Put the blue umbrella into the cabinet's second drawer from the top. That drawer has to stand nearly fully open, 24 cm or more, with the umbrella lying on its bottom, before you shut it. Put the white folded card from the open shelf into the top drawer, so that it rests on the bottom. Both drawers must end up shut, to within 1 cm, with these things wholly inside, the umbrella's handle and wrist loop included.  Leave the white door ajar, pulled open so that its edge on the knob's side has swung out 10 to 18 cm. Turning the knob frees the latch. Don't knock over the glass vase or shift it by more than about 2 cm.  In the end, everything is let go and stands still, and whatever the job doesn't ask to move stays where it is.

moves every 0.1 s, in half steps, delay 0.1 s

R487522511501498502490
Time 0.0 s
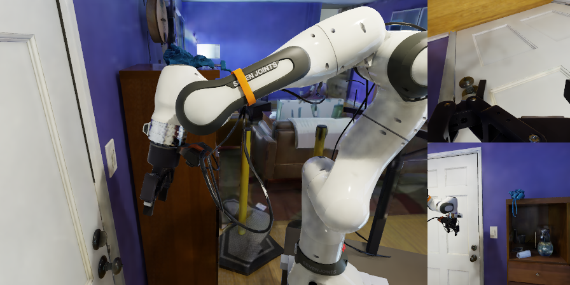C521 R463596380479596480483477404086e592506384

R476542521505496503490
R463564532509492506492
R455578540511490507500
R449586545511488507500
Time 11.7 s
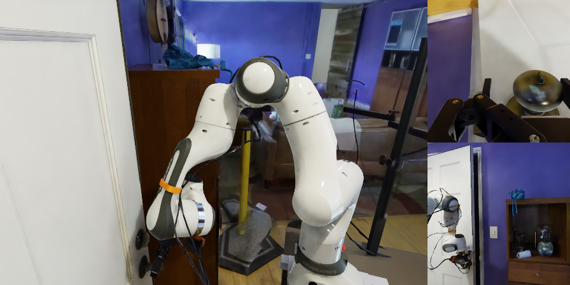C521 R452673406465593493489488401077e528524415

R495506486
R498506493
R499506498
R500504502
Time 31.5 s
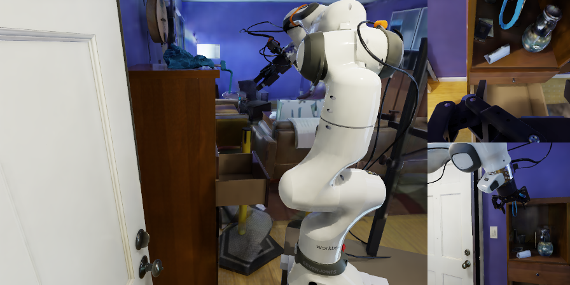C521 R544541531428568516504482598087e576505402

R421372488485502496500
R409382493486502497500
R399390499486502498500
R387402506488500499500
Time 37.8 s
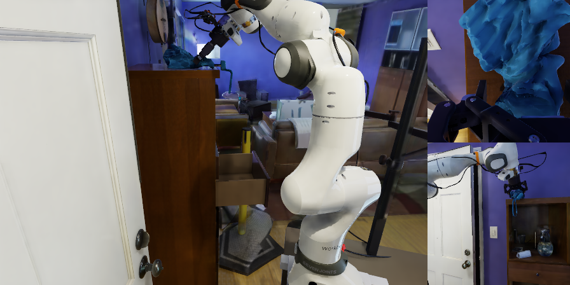C521 R480519530429570509506494600084e565510416

R505500505510500494460
R505500505508500494460
R501502504505500495460
R499504504503498497460
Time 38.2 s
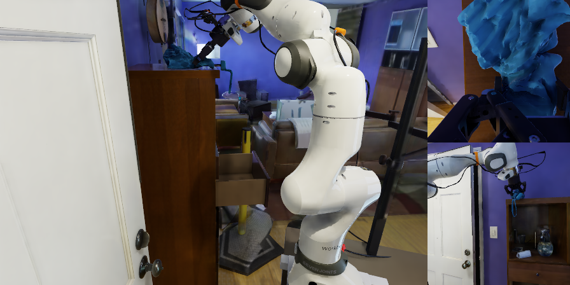C521 R481518530431571511506491599055e565509415

R499504504502498499460
R499504504500500498460
R499504504500500500460
R499504504
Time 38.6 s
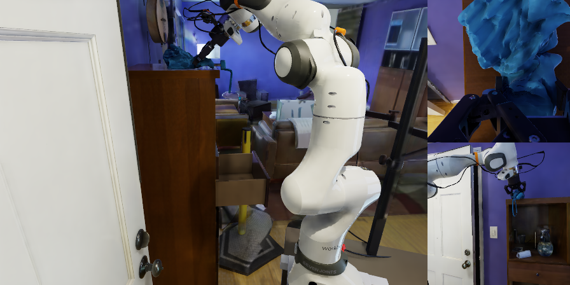C521 R480518530431572511505490599055e565509415

R499504504
R499504504
R499504504
R504490501
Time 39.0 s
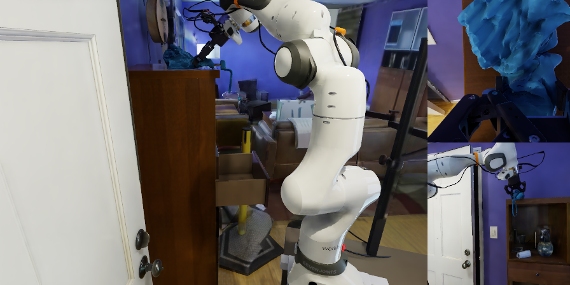C521 R480519531431572511506489599055e565509415

R508476500
R521452497
R534428494
R552404491
R564388492
R551410495
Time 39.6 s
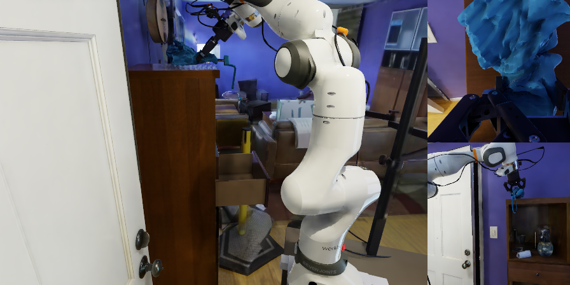C521 R487511530432572512505488599055e565510416

R530436497
R508462500
R496474499495500503490
R497476497495502503490
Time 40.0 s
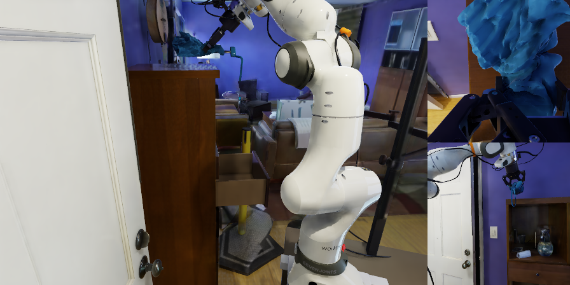C521 R491506530432573512505488599055e566510418

R497474497
R498472493
R498476491
R500484494
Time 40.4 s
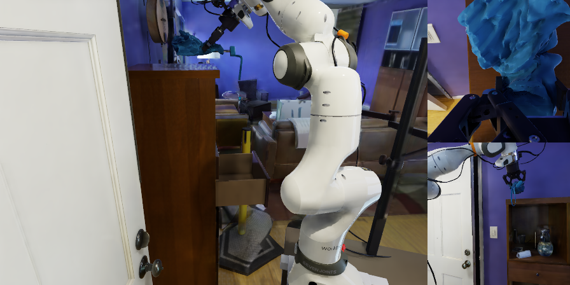C521 R490504530432572512506490599055e566511420

R501494496
hold
hold
R499504498
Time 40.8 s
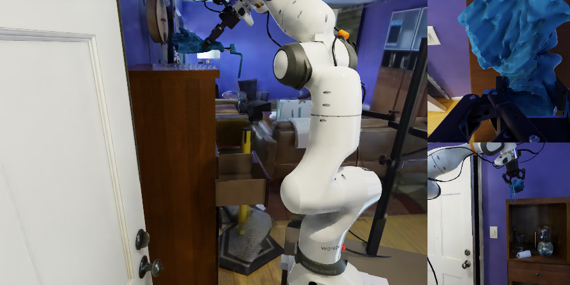C521 R491502530432572512506489599055e566511420

R499504498
R499504498
hold
hold
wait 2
